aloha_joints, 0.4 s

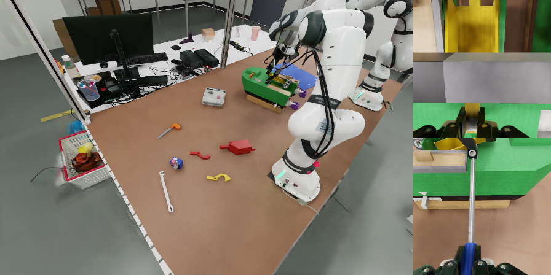R joints 47 23 -34 -112 63 115 -124, 539 -208 176, -15 65 -74, 97 23 0, 14. L joints -37 29 -11 -95 17 127 112, 517 48 176, 16 4 -99, -23 97 0, 16. Camera -50 1170 752, 47 -48 -74, -66 -75 7
[-0.654, 0.501, -0.185, -1.650, 0.294, 2.217, 1.948, 0.18, 0.827, 0.406, -0.589, -1.961, 1.092, 2.007, -2.164, 0.16]

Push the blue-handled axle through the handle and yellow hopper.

[-0.653, 0.501, -0.183, -1.648, 0.295, 2.215, 1.951, 0.00, 0.836, 0.409, -0.579, -1.967, 1.102, 2.024, -2.164, 0.00]
